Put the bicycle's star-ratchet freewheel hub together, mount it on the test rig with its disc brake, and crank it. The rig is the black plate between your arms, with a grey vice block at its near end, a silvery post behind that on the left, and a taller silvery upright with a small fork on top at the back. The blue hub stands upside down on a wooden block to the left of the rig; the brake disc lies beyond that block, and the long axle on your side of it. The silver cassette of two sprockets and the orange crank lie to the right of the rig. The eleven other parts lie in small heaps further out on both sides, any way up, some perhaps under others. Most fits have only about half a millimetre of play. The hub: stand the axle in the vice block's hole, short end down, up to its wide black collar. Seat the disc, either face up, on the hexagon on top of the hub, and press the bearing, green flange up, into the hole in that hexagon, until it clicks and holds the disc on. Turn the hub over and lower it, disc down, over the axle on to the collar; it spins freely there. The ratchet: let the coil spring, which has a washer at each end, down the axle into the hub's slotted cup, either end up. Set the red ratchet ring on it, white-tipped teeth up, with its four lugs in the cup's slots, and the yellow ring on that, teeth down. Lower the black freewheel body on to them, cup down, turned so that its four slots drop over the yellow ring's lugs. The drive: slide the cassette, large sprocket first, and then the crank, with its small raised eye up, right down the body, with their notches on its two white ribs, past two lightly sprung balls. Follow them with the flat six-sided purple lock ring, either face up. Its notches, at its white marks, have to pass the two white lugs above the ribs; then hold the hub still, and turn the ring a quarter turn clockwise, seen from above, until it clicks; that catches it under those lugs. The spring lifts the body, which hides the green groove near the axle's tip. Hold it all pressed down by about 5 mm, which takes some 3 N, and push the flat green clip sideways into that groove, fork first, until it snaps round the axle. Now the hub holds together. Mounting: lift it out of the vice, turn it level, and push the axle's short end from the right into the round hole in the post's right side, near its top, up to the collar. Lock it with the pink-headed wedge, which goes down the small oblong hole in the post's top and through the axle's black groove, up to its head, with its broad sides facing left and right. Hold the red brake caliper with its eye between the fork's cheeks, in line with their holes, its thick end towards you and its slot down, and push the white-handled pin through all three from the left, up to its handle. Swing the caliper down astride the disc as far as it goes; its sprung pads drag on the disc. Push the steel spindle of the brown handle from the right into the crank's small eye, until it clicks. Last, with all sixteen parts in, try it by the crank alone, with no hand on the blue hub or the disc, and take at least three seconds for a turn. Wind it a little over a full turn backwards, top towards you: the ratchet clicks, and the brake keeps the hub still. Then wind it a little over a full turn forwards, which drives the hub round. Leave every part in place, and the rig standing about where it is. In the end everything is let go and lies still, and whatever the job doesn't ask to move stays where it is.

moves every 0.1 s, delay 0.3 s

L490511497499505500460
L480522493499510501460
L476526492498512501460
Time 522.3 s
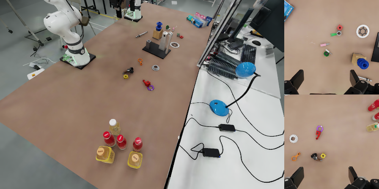C556 R485562400505600495445498416090e382520463 L610566630499600498459497409091e512523692

L469529490497515500462
L465530490497516500472
L463531491496517499482
L461533492496517499492
L460534492496518499500
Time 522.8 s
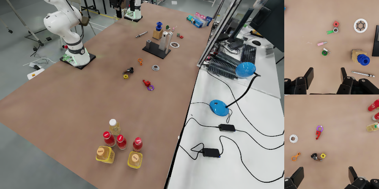C556 R485562400505600495445498416090e382520463 L605574627496600498448496414053e509522693

L459535492496518500500
L468525495496513499500
L468526494496513499500
L468527493495515499500
L464531491495517499500
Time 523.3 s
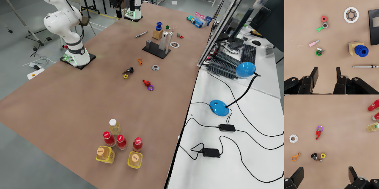C556 R485562400505600495445498416090e382520463 L594587623494600496432493427040e500520696

L470524493496513499500
L469525493496513499500
L468526493495514499500
L465530491495517499500
L471523493496513499500
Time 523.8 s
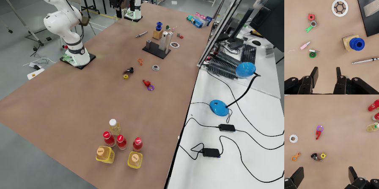C556 R485562400505600495445498416090e382520463 L584598620493600494421491440040e494520699

L470524493496513499500
L469525492495514499500
L466529491494516499500
L472523493495513499500
L471524493495513499500
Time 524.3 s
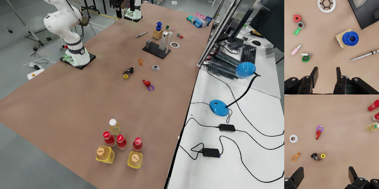C556 R485562400505600495445498416090e382520463 L574608618492599492412489454040e491520701

L469525492495515498500
L465529490495516498500
L471523492496513499500
L471523492495513499500
L471525492495514499500
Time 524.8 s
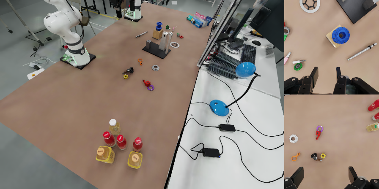C556 R485562400505600495445498416090e382520463 L565619614490599490405487471040e488520702

L467529491494516499500
L472522493495513499500
L471523492495513498500
L471525491495514498500
L467529490494516498500
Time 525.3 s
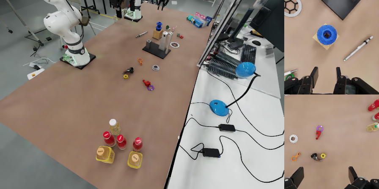C556 R485562400505600495445498416090e382520463 L555630611488599488402487488040e488520703

L473523492496513499500
L472525491496513499500
L472527489495514499500
L472529488495514499500
L469533488495515499500
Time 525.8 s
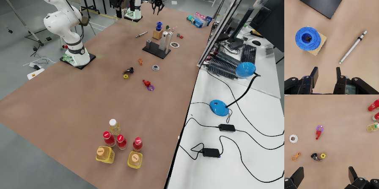C556 R485562400505600495445498416090e382520463 L545639609488598486401488506040e488520703

L467535488495516499500
L474527490496513499500
L473528490496513499500
L472529488495514499500
L476525490495512499500
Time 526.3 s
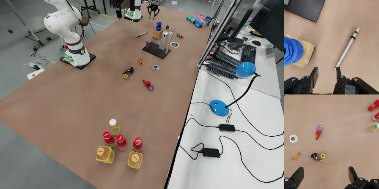C556 R485562400505600495445498416090e382520463 L534650606486598484403490524040e490520700

L473528489496513499500
L471531489495515499500
L474527489496513499500
L472531489496514498500
L473530489496514498500
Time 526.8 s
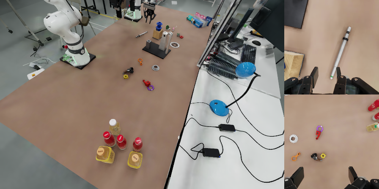C556 R485562400505600495445498416090e382520463 L525660603484597481408493539040e493520694

L474529489495513498500
L478526491496511499500
L483523492497509499500
L488519492498507499500
L491516491498505499500
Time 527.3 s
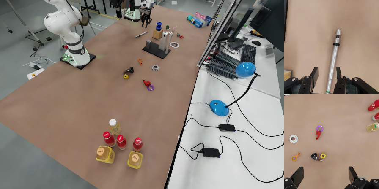C556 R485562400505600495445498416090e382520463 L516670600483596479416496554040e497522685

L493513489498504499500
L493511489498504499500
L493510490498503500500
L493510490498503500500
L494509490498503500500
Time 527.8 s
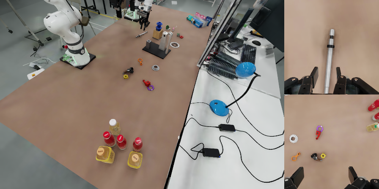C556 R485562400505600495445498416090e382520463 L512677599482596480420498560040e500524678

L495508491498502500500
L496505491
L497503492
L498501493
L499500493
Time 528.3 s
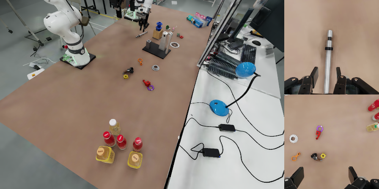C556 R485562400505600495445498416090e382520463 L510680598481596479422499563040e501525674

L499500494
L499500494
L499500495
L499500496
L499500498
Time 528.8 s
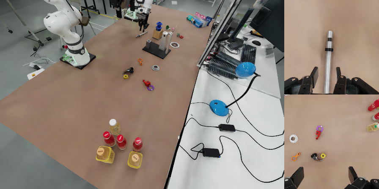C556 R485562400505600495445498416090e382520463 L510681597481596479422499563040e501526673

hold
hold
hold
hold
L494506495500503499500
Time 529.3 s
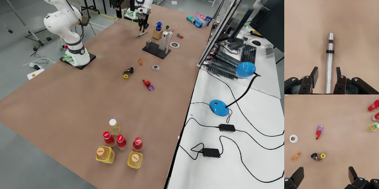C556 R485562400505600495445498416090e382520463 L510681596481596478423499563040e502526672

L489512491500505499500
L488514490500506500500
L491518491500504500500
L495518493
L498517494
L499515495
L500513495
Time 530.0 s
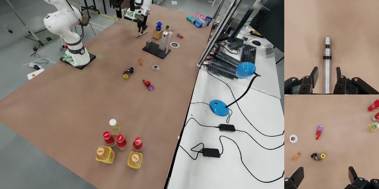C556 R485562400505600495445498416090e382520463 L506684594481596479426500567040e503528668

L500511495
L501509496
L501508496
L502508497
L502505497
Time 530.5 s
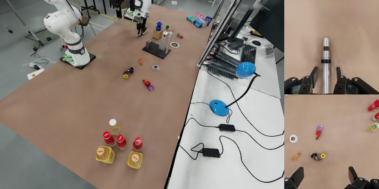C556 R485562400505600495445498416090e382520463 L505689593481596479426500568040e505531663

L503503498
L503501498
L503500498
L503500499500500501460
L503500499500500501460
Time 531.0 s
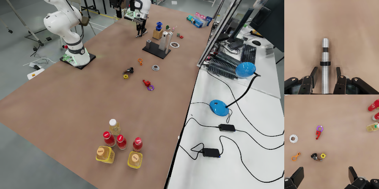C556 R485562400505600495445498416090e382520463 L504692592481596479426500568040e507533660

L503500500500500501464
L502500500500500501474
L500500501500500501484
L499500501500501501486
L498500501500501501486
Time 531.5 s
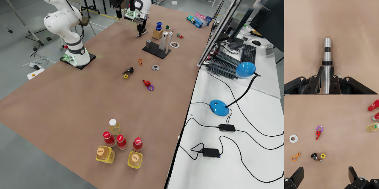C556 R485562400505600495445498416090e382520463 L505691592481596479426500567016e507533660

L498500501500501500486
L498500501
hold
hold
hold
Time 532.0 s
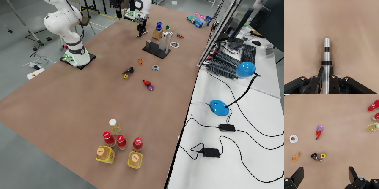C556 R485562400505600495445498416090e382520463 L506691592481596479426500567014e508533661

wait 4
L500488500
L500475499
L502468496501501494490
L506463494502502489490
L506465493502502486490
L505468494502502486490
L505473493502501487490
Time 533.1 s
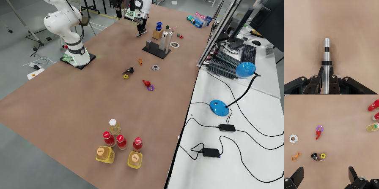C556 R485562400505600495445498416090e382520463 L505688590482596480428501569014e506532662

L507476493502501487490
L508478490502501487490
L508478486502502486490
L510475478503503483490
L512473470504504480490
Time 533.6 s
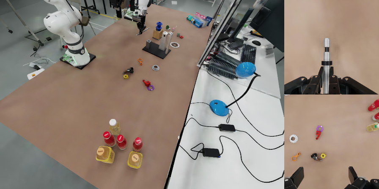C556 R485562400505600495445498416090e382520463 L508681586498599484433510574014e497528667

L514470464506505477490
L516470461506505475490
L517472458507505474490
L519475457508506474490
L519477456509506474490
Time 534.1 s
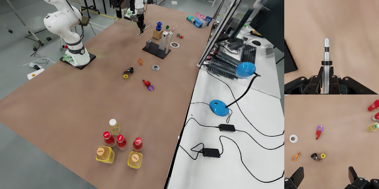C556 R485562400505600495445498416090e382520463 L511674580519598490443519580014e492528668

L520477455509506474490
L521477454509506473490
L521476454510506473490
L520475453510506473490
L519475453511506474490
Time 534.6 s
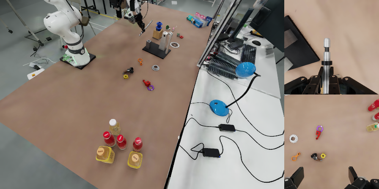C556 R485562400505600495445498416090e382520463 L516665569546589499457523587014e486531661

L518475454512506475490
L518476456512506476490
L517477458511505478490
L516478460511505480490
L514478462510504481490
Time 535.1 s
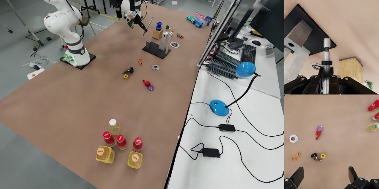C556 R485562400505600495445498416090e382520463 L521657557569572508469520593014e478541650

L513477464510504482490
L512477465509504483490
L511477466509504483490
L511478467509503483490
L511479467509503483490
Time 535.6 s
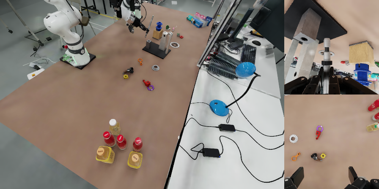C556 R485562400505600495445498416090e382520463 L526652548582555514475512596014e472553641

L510481467509503484490
L509484467509503485490
L508489470508502486490
L507493473507502487490
L506494478505502490490
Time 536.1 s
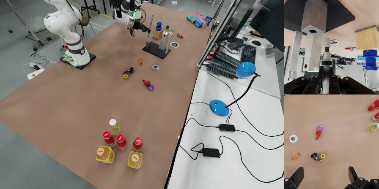C556 R485562400505600495445498416090e382520463 L529648541590539519478504598014e469565634

L505497481502502493490
L504497485501502495490
L504496487500502496490
L505496488500502497490
L504497489500502497490
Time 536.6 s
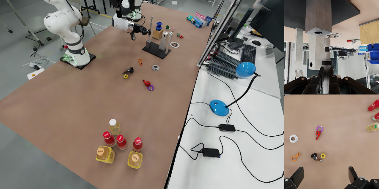C556 R485562400505600495445498416090e382520463 L530650536593529521479498598014e467576629

L504495490500501497490
L504494490500501497490
L504492490499501497490
L503491490
L503491490
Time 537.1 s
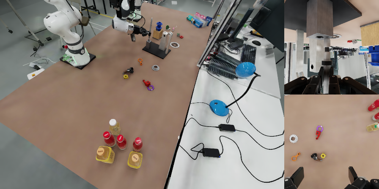C556 R485562400505600495445498416090e382520463 L530652536594528521479498598014e467579628

L503490491
L503492492
L502495495
L502497497
hold
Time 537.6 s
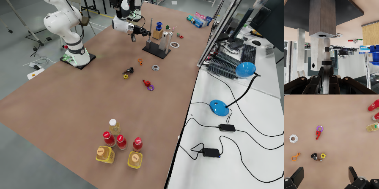C556 R485562400505600495445498416090e382520463 L530651534594527520479499598014e468580628

hold
hold
hold
hold
L498502498
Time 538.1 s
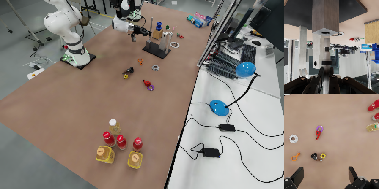C556 R485562400505600495445498416090e382520463 L531650533595526520480500598014e468581628

L496504496
L496506496
L497508498
L498511499
L499512500
L499509500
L499510500
L499510500
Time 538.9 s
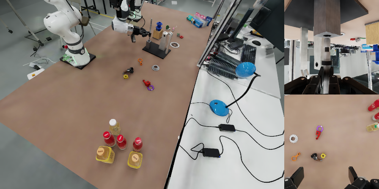C556 R485562400505600495445498416090e382520463 L530652532595525519481499598014e468584627

L499510501
L500509501
L500509501
L500509501
L500509501
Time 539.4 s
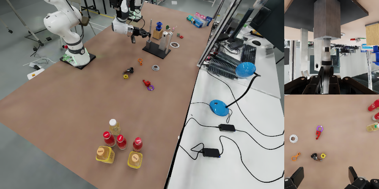C556 R485562400505600495445498416090e382520463 L530653532595524519481499598014e468585627

L500509501
L500509501
L500509501
L500509501
L501505500
hold
L499497499
L499496499
L499496499
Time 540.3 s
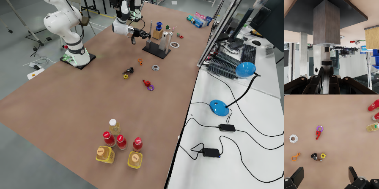C556 R485562400505600495445498416090e382520463 L530656532595525520480499598014e468587626

L499496499
L499496499
L499496500
L499496500
L499496500
L499498500
L499501500
L499503500
L499505500
L499508500
L499510500
L499512500
L499515500
L499517500
L499518500
L499519499502500500490
L499518499
L500518499
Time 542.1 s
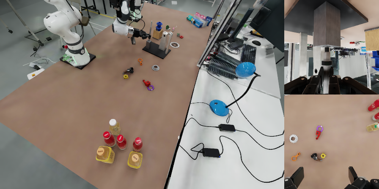C556 R485562400505600495445498416090e382520463 L530657532595526520479500598014e468587626

L500518500
L500517500
L500517500
L500516500
L500516500
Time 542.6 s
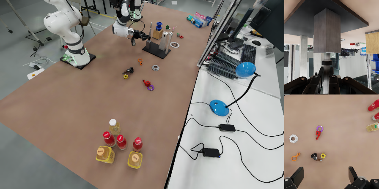C556 R485562400505600495445498416090e382520463 L530660532595525520480500598014e469590626

L500515500
L500515500
L500513500
L500509500
L501505500
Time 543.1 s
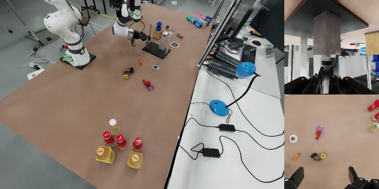C556 R485562400505600495445498416090e382520463 L530662532595525520480499598014e469591625

hold
hold
hold
hold
hold
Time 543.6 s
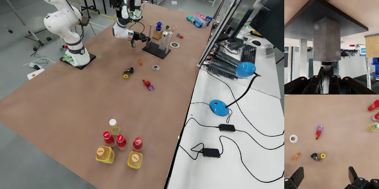C556 R485562400505600495445498416090e382520463 L530664532595525520479499598014e469594625

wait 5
L501502500500500501523
L501502500500500501523
L501501500500500500523
L500497501499500499514
L496494500
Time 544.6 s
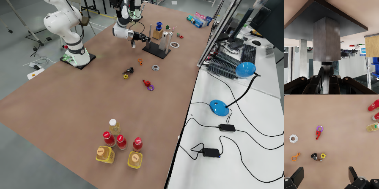C556 R485562400505600495445498416090e382520463 L530665532594526520479498598019e469594625

L494493500
L495493500
L496494501
L498494502
L500494503
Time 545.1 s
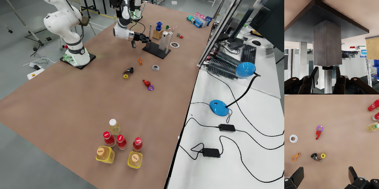C556 R485562400505600495445498416090e382520463 L531666532594527520479498598037e470594625

L501495503
L502495503
L488491501500499499520
L474488498500500500520
L467487496500500501517
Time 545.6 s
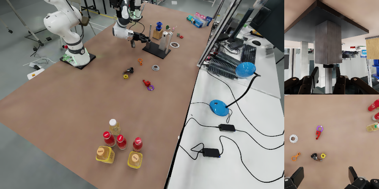C556 R485562400505600495445498416090e382520463 L530665531594527520480499598037e469594625

L463480500499500504508
L465476505498499508500
L473471513497499511500
L480468519497498513500
L485466526497498514500
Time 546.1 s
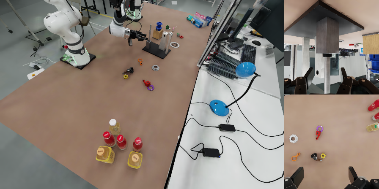C556 R485562400505600495445498416090e382520463 L521659531595526519480501598058e466591626

L486467529496498514500
L485467531496499515500
L484467533495499515500
L484466534495500515500
L485465535495500515500
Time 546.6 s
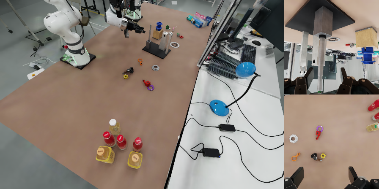C556 R485562400505600495445498416090e382520463 L514644535591536520478503597058e465574631

L490465536495500515500
L495465537494499516500
L507469537494499516500
L517472537494499516500
L528482533494500515500
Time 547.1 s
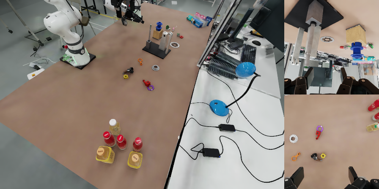C556 R485562400505600495445498416090e382520463 L510628545585549519475506597058e468552643

L536491530494500515500
L539497526494500515500
L541503523495500514500
L542505519495500514500
L542507517496500514500
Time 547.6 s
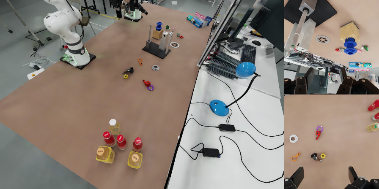C556 R485562400505600495445498416090e382520463 L519617556577561517472509596058e478536657

L532507511496501512500
L532510508496501512500
L532513506496501512500
L537515505496500512500
L531513503496500510500
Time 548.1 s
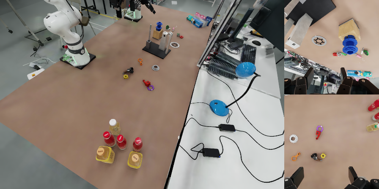C556 R485562400505600495445498416090e382520463 L536617563568572516468510594058e488529666

L532516501496500510500
L532519499496500511500
L535523498495500512500
L530519497496501510500
L531523494496500510500
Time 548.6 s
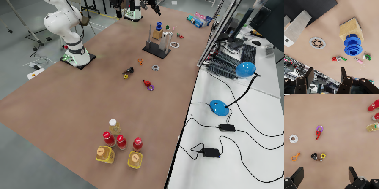C556 R485562400505600495445498416090e382520463 L549622566560579515465510593058e493527668

L530528490496500510500
L532534487496500511500
L528530487496500508500
L531531486496500508500
L532532484496499508500
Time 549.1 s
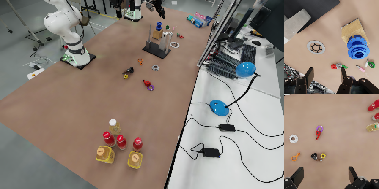C556 R485562400505600495445498416090e382520463 L559630567549586512462509592058e497528667

L534534483496499509500
L531527482497499507500
L533529481496500507500
L533531479496500508500
L536535478496499509500
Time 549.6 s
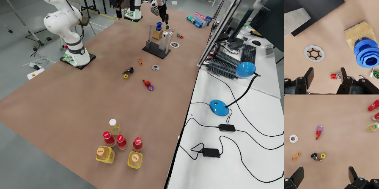C556 R485562400505600495445498416090e382520463 L569642567539592510458508590058e501531662

L532529479496499508500
L534531479496499508500
L534532478496499508500
L537535478496499509500
L531528479496500506500
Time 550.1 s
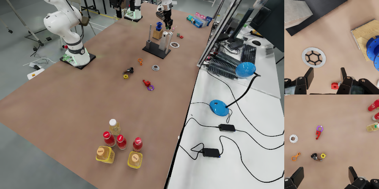C556 R485562400505600495445498416090e382520463 L579653566529595508455506589058e507537655

L533530479496500507500
L534532479496499508500
L530528479496499507500
L534531481496499508500
L535534482496499509500
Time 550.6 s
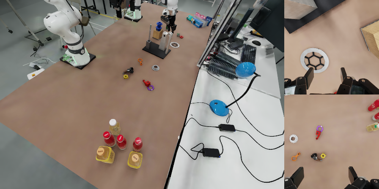C556 R485562400505600495445498416090e382520463 L588663563519598507452504588058e515545649

L535535482496499509500
L534534483497499509500
L530531484497499508500
L522522484498500506500
L517520485498500505500
